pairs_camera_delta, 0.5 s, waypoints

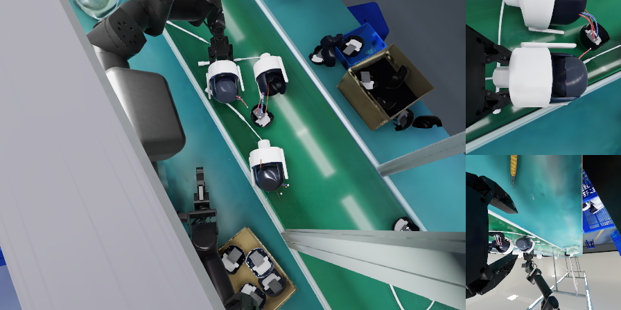R -127 67 1074, -10 -79 60, 3 -61 -79, 103. L -52 -417 1303, 3 45 89, -99 13 -3, 61. Camera 1206, 0 -24 -97

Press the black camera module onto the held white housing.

R: position x=+0 y=+0 z=+0 rotation rx=-0.5 ry=-0.6 rz=+0.2 | L: position x=-1 y=-7 z=-10 rotation rx=+0.2 ry=-0.3 rz=+0.0 grip=+21
